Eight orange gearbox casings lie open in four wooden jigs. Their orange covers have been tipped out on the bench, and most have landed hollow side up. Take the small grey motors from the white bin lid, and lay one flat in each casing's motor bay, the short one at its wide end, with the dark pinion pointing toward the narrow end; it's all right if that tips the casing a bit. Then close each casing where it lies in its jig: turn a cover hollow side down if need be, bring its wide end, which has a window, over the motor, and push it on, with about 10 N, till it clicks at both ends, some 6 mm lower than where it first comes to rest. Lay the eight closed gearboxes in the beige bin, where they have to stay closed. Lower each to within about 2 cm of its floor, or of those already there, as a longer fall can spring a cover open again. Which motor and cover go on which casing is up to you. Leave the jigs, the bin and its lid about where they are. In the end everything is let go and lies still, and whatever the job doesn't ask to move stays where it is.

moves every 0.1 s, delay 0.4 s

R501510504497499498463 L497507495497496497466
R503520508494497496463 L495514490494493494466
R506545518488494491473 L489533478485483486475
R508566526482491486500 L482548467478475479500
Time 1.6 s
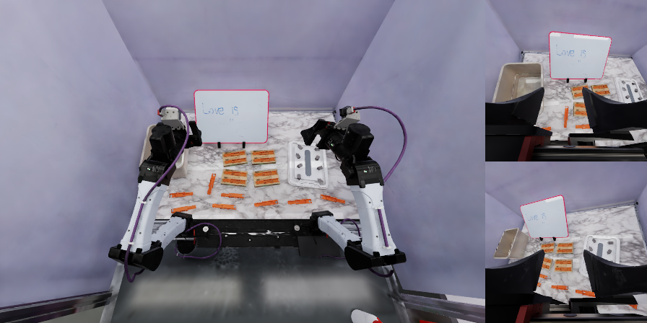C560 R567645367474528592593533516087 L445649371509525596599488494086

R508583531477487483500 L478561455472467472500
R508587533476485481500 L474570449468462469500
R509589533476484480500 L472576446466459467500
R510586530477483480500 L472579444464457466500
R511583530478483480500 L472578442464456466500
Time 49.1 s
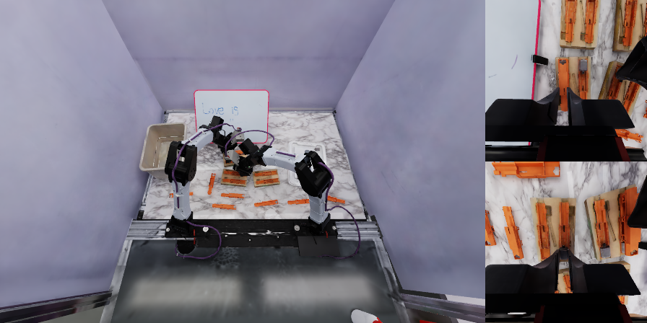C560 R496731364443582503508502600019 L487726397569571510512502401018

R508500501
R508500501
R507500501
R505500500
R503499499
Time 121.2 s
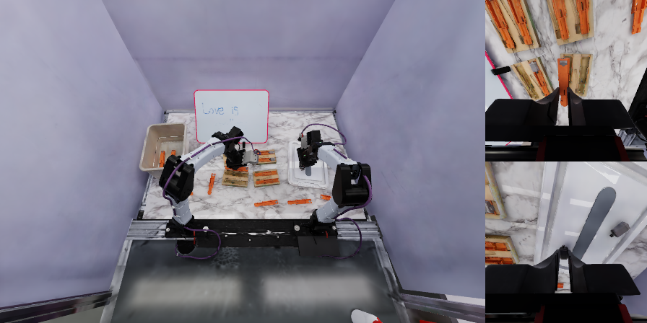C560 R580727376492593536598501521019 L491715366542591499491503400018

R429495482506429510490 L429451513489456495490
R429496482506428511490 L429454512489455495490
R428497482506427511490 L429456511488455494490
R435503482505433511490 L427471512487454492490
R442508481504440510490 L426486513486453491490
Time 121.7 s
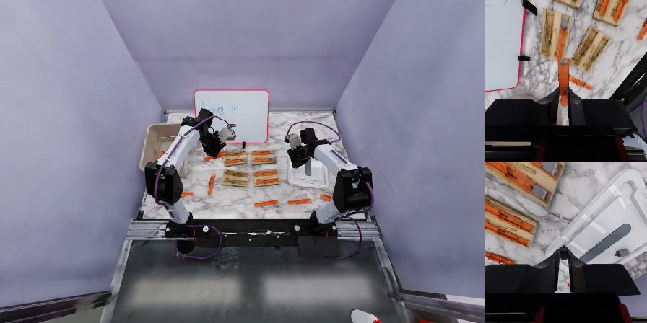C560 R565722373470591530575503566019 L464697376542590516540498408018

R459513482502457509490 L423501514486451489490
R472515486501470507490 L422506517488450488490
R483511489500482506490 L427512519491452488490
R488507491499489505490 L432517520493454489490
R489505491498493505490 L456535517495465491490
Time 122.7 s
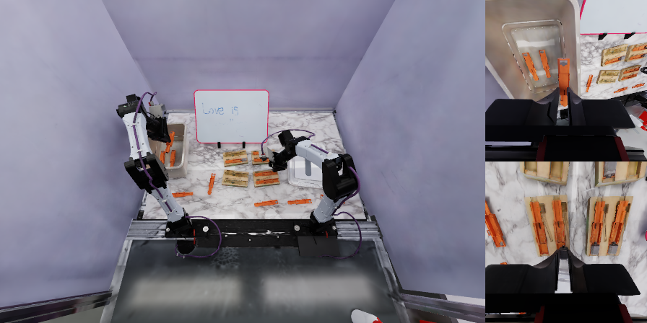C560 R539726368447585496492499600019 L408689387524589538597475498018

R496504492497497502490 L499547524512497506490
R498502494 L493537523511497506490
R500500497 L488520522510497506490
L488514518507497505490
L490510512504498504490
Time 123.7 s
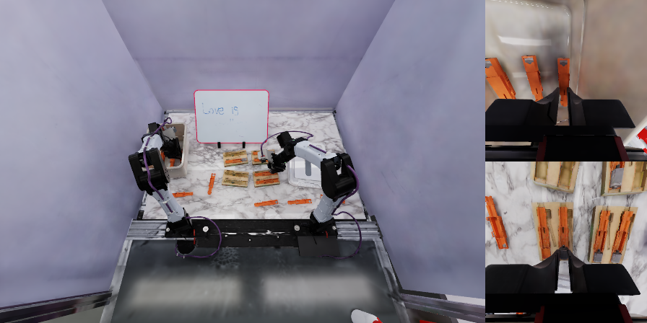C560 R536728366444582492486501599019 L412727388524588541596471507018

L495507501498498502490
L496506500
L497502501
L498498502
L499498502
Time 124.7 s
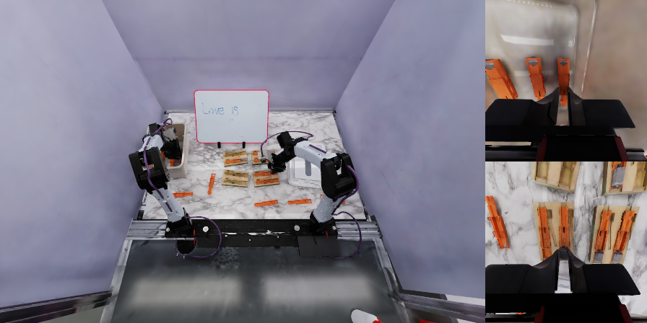C560 R537728366444582491486502599019 L411730389521589540596474509018

L500498502
L500498502
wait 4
R501503501 L500500499500500499514
R502505502 L500500499500500499512
R504508502 L500493499500500499511
R505510502 L500486499
R505510502 L496464499
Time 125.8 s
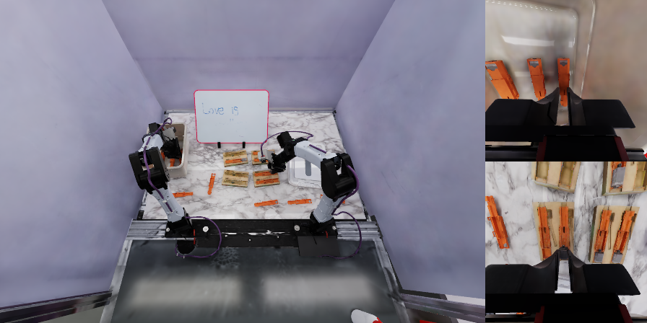C560 R537728366444582491486502599019 L410729389521589541596474509018

R504509502 L493446497
R503508503 L489425495
R504507503 L485413490
R505507503 L495417480496502499500
R505507502 L507428472493504499500
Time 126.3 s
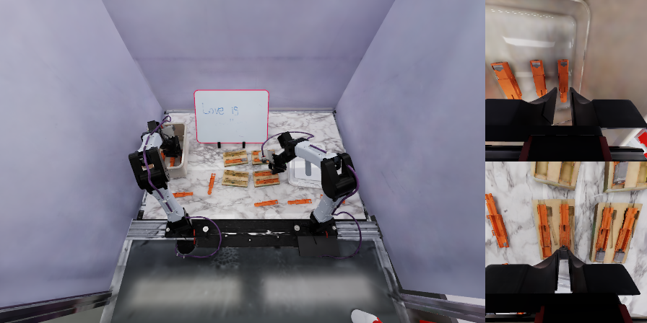C560 R538728366444583491487502599019 L410725391520589542596474509030

R503507501 L537459458487507500500
R502507500 L557479450484509502500
R501507499 L577494445483511505500
R501507499 L584493443486510508500
R501506499 L575502447489507510500
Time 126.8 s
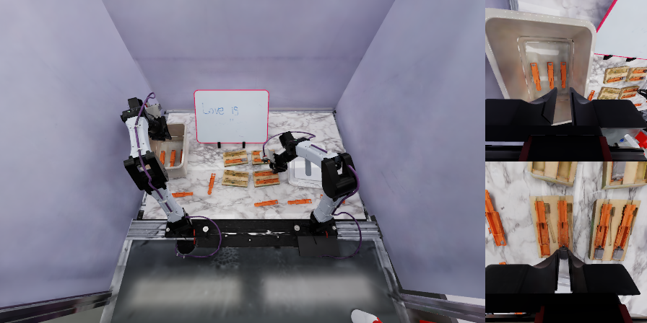C560 R539728367444583492487501599019 L404691395516586548597477508030

R500505500 L564513452491505512500
R499503501 L548540461493502512522
R499501501 L537560471495501512522
L530573479499500512517
L528575488503501511500
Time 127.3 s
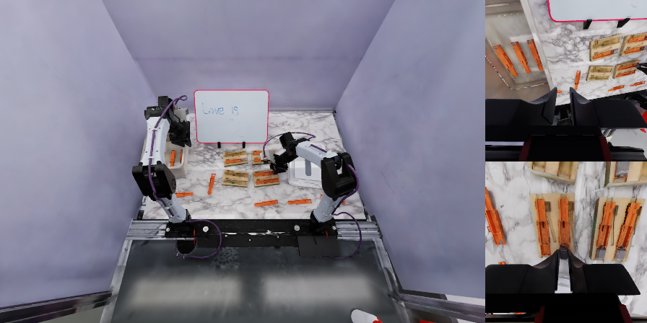C560 R540730366445583491486502599019 L435688379518593531598483493030

L525569496507501509500
L522562500509500507500
L513551506509498505500
L507545508507498504500
L502538508505497503500
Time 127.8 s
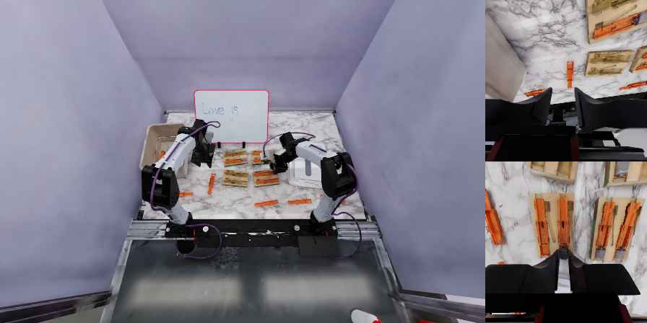C560 R540730366444583491486501599019 L453713364509598517599494485051

L499532505504498502500
L498522502503498502500
L497515500502499502500
L496510499501499503500
L495508496500499503500
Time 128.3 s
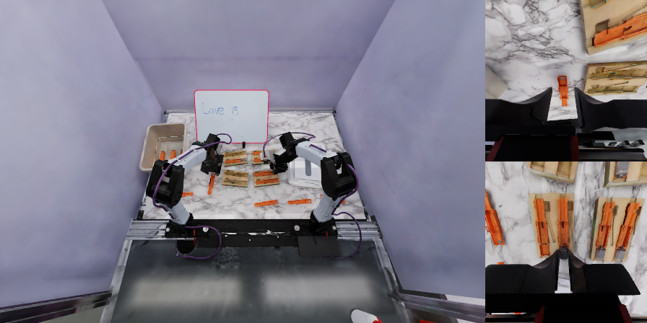C560 R539730366444583491486501599019 L459731364505597523599499483051

L494508494499499503500
L494508493499499503500
L494508492498499504500
L494507493498500503500
L496503496
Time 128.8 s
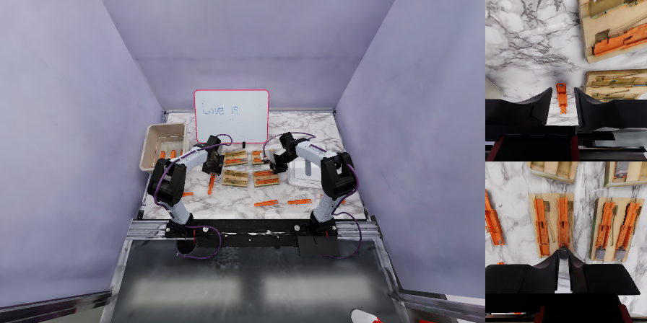C560 R539730366444583491486501599019 L460734366506596526599498484051

L497502497
L498501499
hold
hold
hold
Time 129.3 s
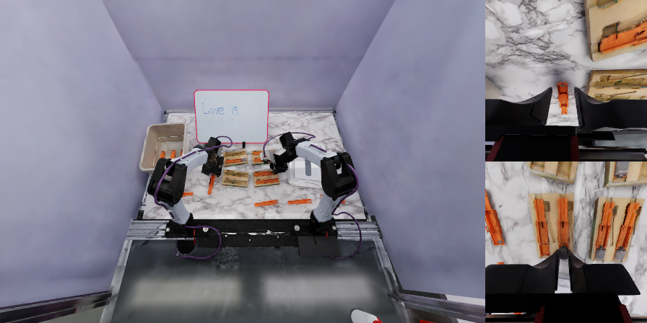C560 R539730366444583491486501599019 L459736365504597525599500485051

R498500500 L500499500500500500480
R496500500 L500499500500500500480
R497501500 L500499500500500500469
R498503501 L500499500500500500482
R500503501 L500499500500500500472
R501503501 L500499500500500500478
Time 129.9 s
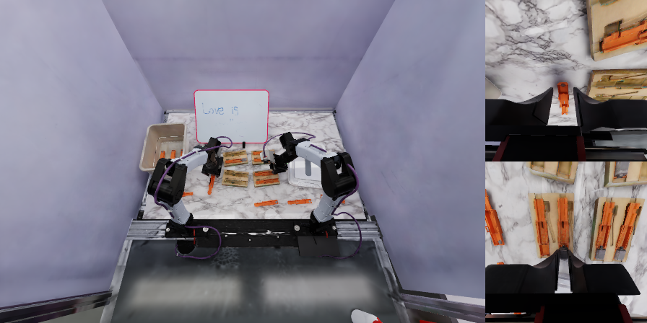C560 R539730366444583491486501599019 L459736364503597525599501485040

R501502500 L500494500500500500479
R501496501 L500489500500500500479
R501496500 L500477500
R501496500 L501465502
R500496500 L502461505
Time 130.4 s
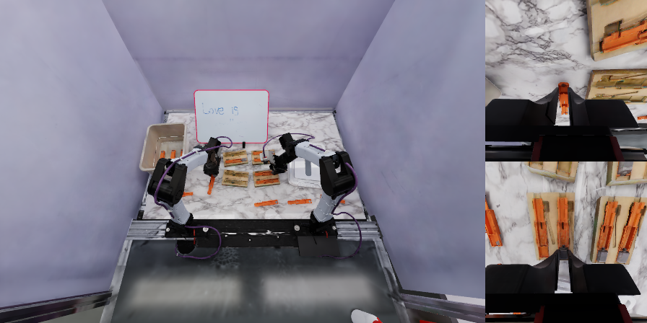C560 R539732366444582491486502599019 L459736364503597525599501485022

R500496500 L502463504503500499490
R501496500 L500475500
R501496501 L499485498
R501496501 L500490499
R500496500 L501490502
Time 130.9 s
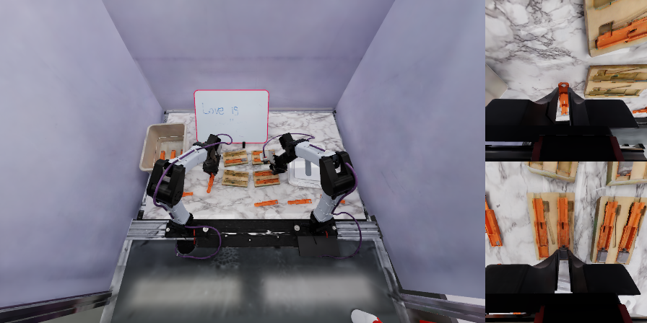C560 R539732366444582491486502599019 L459731364503597523599501485022

R500496500 L501490503
R501496500 L501490504
R501496501 L501492504
R500496501 L501495503
R500496502
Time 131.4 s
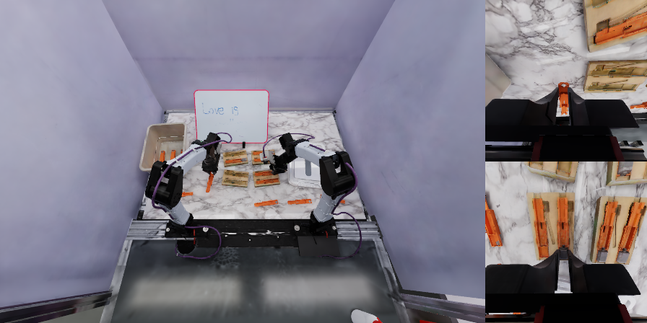C560 R539732366444582491486502599019 L458727364502597522599501485022

R500496502
R500497502
R500498502
R500499502
R500499502
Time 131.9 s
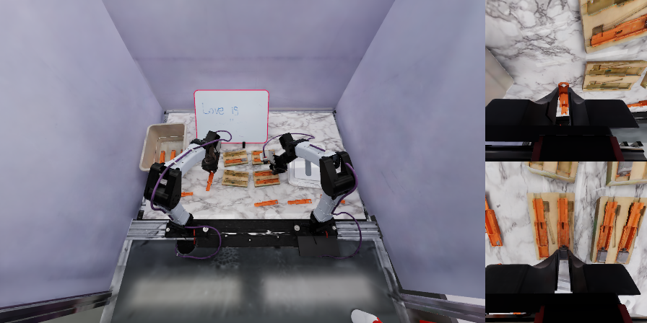C560 R539731366444582491486502599019 L459724365503597525599501485022

hold
hold
R500499502
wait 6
R500500501501500500518 L504496499503505498490
R500500500500500500518 L508490498506511496490
R500500500500500500517 L519477496514525491490
L529465492520537487490
R499495499 L538457490527548483490
R499491500 L544454491531554482490
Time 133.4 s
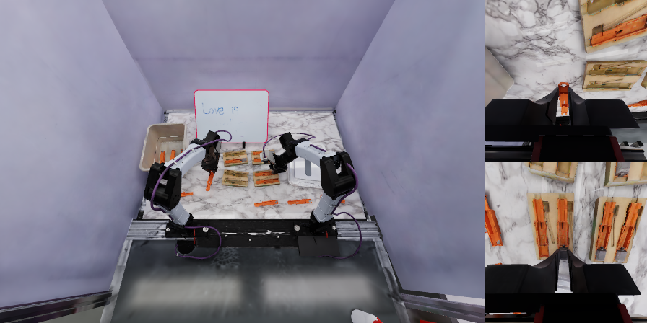C560 R539731367444582491486501599019 L459724365503597525599501484022

R499479500 L546462492535556484490
R500470499 L548468492538557486490
R498464498493504503532 L549472492542556488490
R497463496487508506532 L549470494546555488490
R491467494473516513523 L550466495550554488490
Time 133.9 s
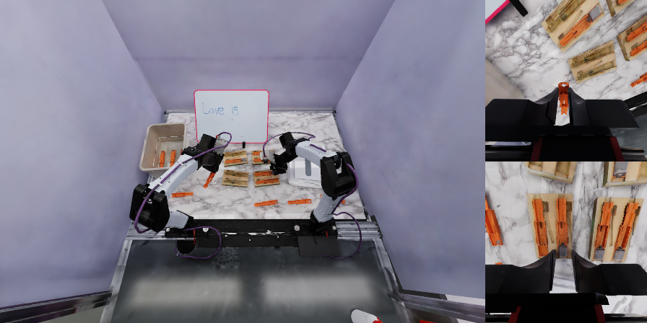C560 R539729367444583492486500599035 L466711362530585543583499444022

R486472491461522520500 L550463495554552489490
R480478490449527525500 L550462493557550489490
R476481488442530529500 L549461490560549489490
R473478487440532531500 L547463489562546489490
R471472489440533533500 L546464487565544488490
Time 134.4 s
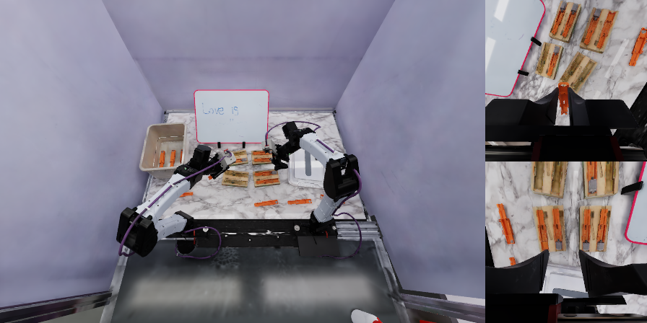C560 R538714371439579494494504600067 L479704358566559547539527412022

R473471493448529531500 L545468484566541487490
R476477496454524528500 L543471482568540487490
R480479499461520524500 L542470482563535487490
R482476502468518523500 L540468482558530487490
R486473504475515520500 L536465483545523488490
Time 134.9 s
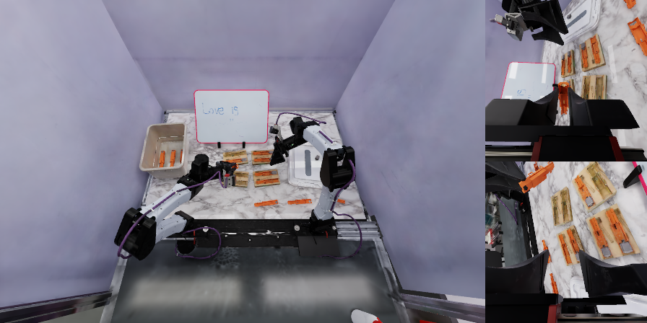C560 R533706371415550485521559578067 L493698357591527533501576435022

R488473506480513519500 L530468485532516489490
R490475508484510517500 L521471489521510491490
R491480506484509516500 L514475492514507493490
R493481505485509514500 L507484493509505496490
R493480504486508514500 L504489494506504497490
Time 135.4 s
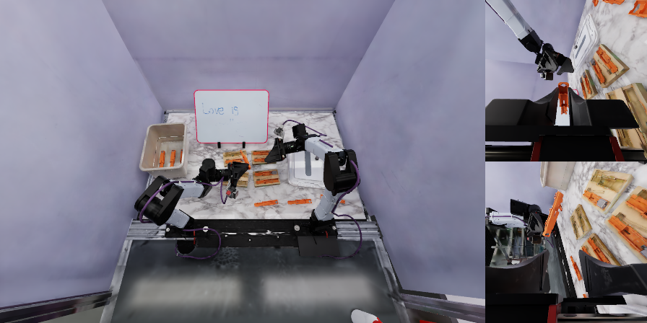C560 R527702370404526495522590538067 L507698355599508509493599485022

R488477502484510515500 L503492493504504498490
R482476501482513516500 L503493493504504498490
R479482499485511513500 L503494493503504498490
R477488499490508510500 L502494494503503498490
R484494501495506506500 L502496495502503499490
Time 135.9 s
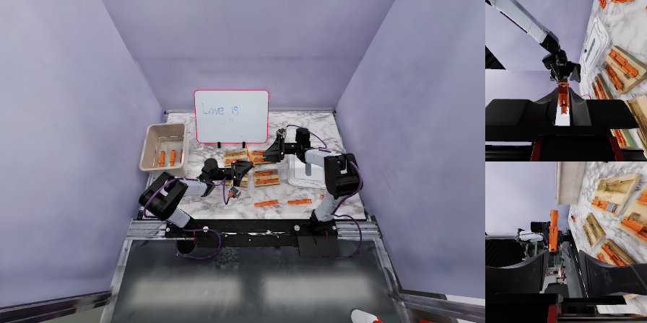C560 R524698372401512506513598515067 L510693355600503506497600498022

R490502502496505503500 L501498497
R495509501496504501500
R497511500497502501500
R497512498
R497512497
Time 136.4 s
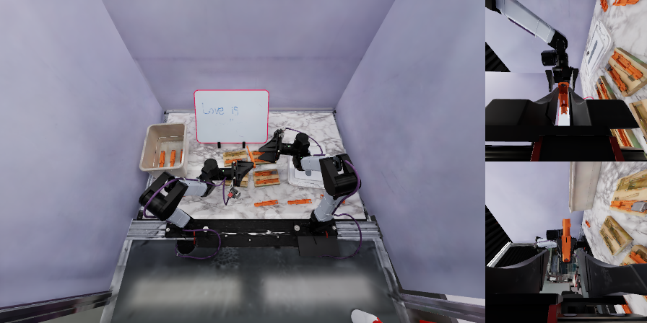C560 R518690372401501514501600502067 L511692353600501503499600501022

R497514497
R498513498
R499507499
hold
hold
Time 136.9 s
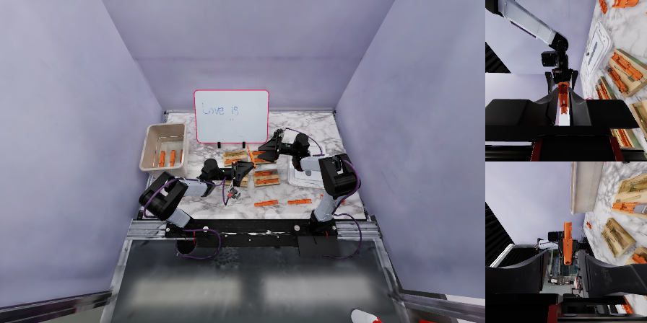C560 R517690372401500516500600500067 L511691353600501502499600501022

hold
hold
hold
hold
hold
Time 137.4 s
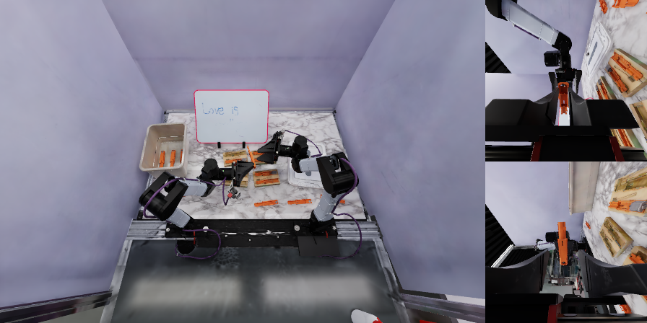C560 R517693372401500516500600499067 L511691353600501502499600501022

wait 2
R495499497
R490498495499501501500
R486497493
R484496493500502502500
R490493498501503502500
R496492501502503502500
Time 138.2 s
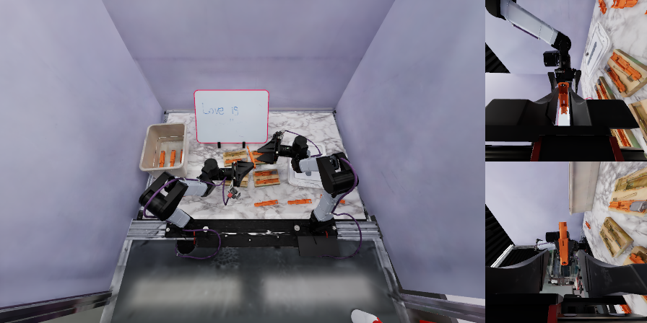C560 R516693371401500516500600499067 L511692353600501502499600501022

R500493504503503502500
R501493503503502501500
R501493502503502501500
R501494502
R501494501
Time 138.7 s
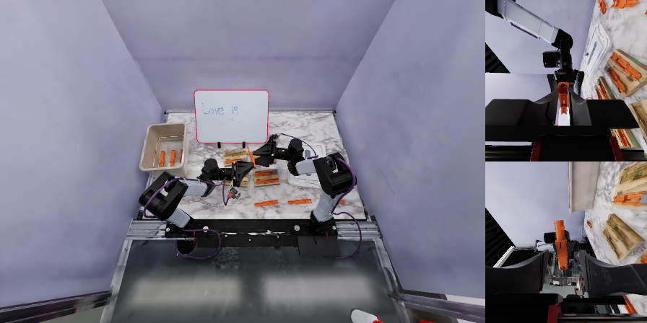C560 R512694368401501516500600496067 L511692353600501502499600501022

R501494501
R501495500
R501497500
hold
hold
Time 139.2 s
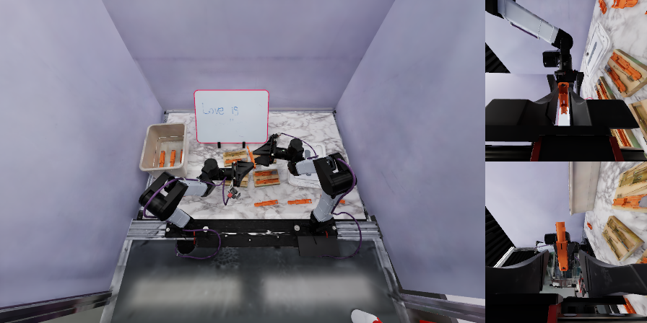C560 R512693369402500518499600497067 L511692353600501502499600501022

hold
hold
R501501501500500500462
R501501500500500500462
R500501500500500500472
hold
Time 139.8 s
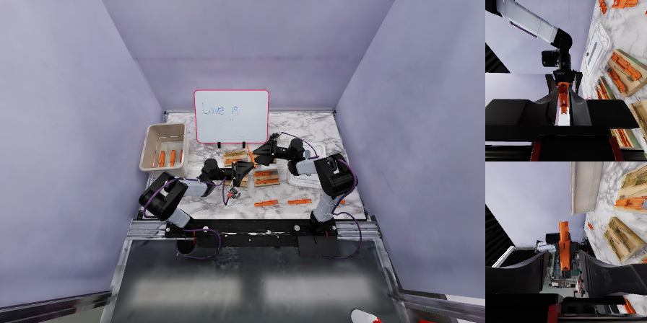C560 R512692369402499518499600498067 L511692353600501502499600501022

hold
hold
hold
R500501500499500500483
R500501500499499500483
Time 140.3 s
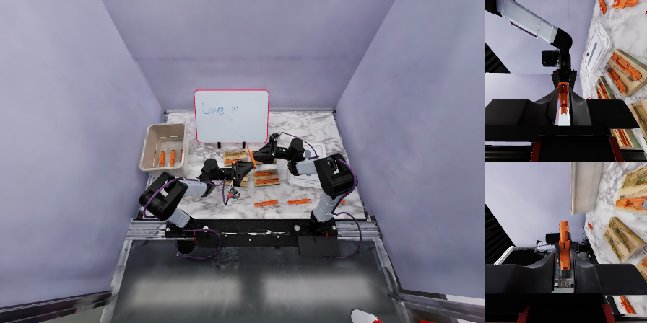C560 R512692369402499518499600499029 L511692353600501502499600501022

R500501500500499500475
R500500500500499500482 L500502500
R500500500500499500483 L500502500499500500524
R500500500500499500483 L500502500499500500523
R503500501 L496502499499500500522
R507501503 L492502498
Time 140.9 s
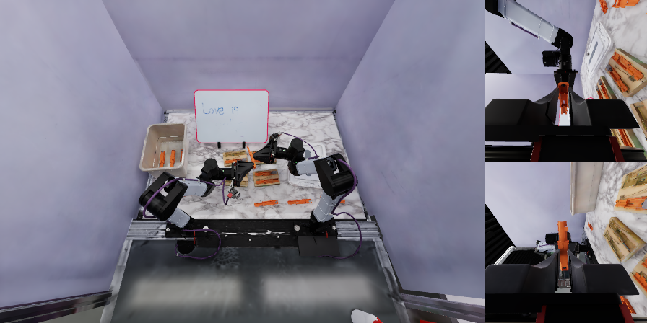C560 R512692369402499518499600499018 L511691353600501502499600502022

R513504508506495496490 L483502495
R518507513511491492490 L476502492
R515509514514488489490 L474504490
R510512512515487488490 L479505490
R506518505513486487490 L488507491497502501500
